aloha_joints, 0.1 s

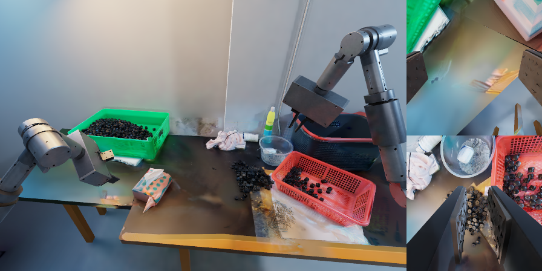R joints 152 -75 -80 -88 31 125 65, 652 -319 266, 38 4 -92, -62 -73 -29, 15. L joints 58 92 -77 -117 -14 107 14, 569 319 141, 51 -8 -85, -74 -55 -39, 78. Torso joints 114. Base. Camera 80 0 606, 83 0 -55, 0 -100 0
[1.007, 1.607, -1.336, -2.041, -0.253, 1.863, 0.251, 1.00, 2.658, -1.305, -1.392, -1.529, 0.538, 2.180, 1.141, 0.20, 0.114, 0.000, 0.000, 0.000]

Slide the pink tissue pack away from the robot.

[0.970, 1.587, -1.326, -2.021, -0.269, 1.872, 0.269, 1.00, 2.658, -1.305, -1.392, -1.529, 0.538, 2.180, 1.141, 0.20, 0.114, 0.000, 0.000, -0.002]
